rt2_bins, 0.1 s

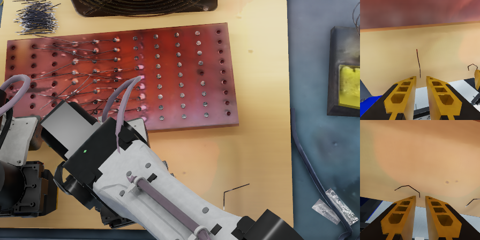R 227 30 26, -1 -3 -100, 27 -96 2, 15. L 232 177 27, 0 -20 -98, 2 -98 20, 17. Camera 94 -89 864, 29 9 -95, 3 -100 -8

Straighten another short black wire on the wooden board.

0 128 128 127 128 128 128 214 128 128 128 128 128 128 206
